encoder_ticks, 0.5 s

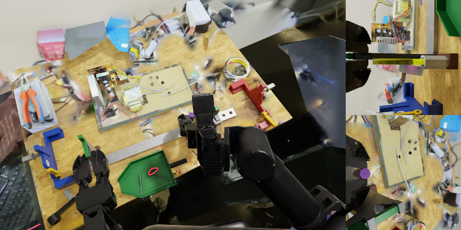R joints -9 -19 27 -123 -70 51 -72, 455 -100 96, 70 -3 -71, -6 -100 -2, 19. L joints 20 50 -33 -140 -142 -6 -66, 373 210 153, 93 16 -34, -17 99 0, 12. Camera 157 24 823, 40 -9 -91, -21 -98 0
1950,1828,2353,650,1246,2630,1226,19,2275,2618,1669,459,435,1975,1303,12

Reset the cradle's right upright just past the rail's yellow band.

1956,1797,2322,643,1234,2631,1242,0,2275,2618,1669,459,435,1975,1303,0
